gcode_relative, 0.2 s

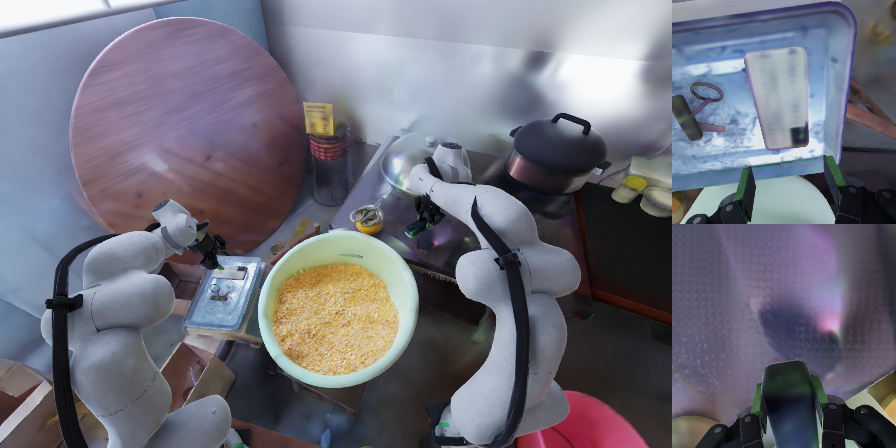R 644 -394 688, -5 8 -100, -90 -44 1, 45. L 622 434 575, -2 -32 -95, 98 -19 4, 67. Camera -107 -1 1517, 69 -3 -73, -8 -100 -3

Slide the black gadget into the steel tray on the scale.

T1 G91 G1 X-10.0 Y21.1 Z7.0 A0.2 B0.1 C-1.8 S4.7
T2 G91 G1 X-7.8 Y-18.2 Z17.9 A-0.1 B0.1 C0.8 S67.8
